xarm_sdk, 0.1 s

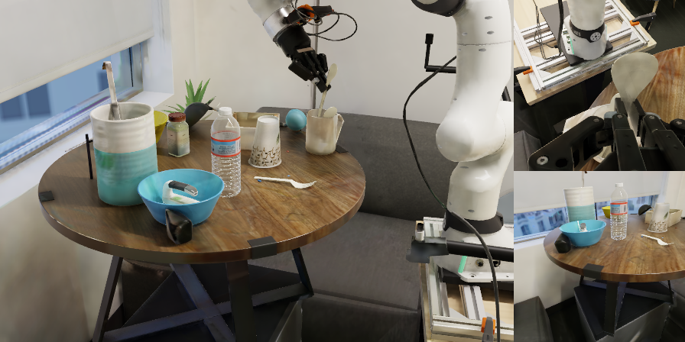R 368 -138 176, -62 37 -69, 49 87 2, 13. Camera 230 1366 590, 18 -90 -39, -98 -20 0
arm.set_servo_cartesian([367.9, -138.4, 176.1, 178.7, -46.0, 151.3])
arm.set_gripper_position(123)

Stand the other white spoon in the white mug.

arm.set_servo_cartesian([374.0, -148.2, 150.1, 179.8, -48.0, 151.5])
arm.set_gripper_position(1)
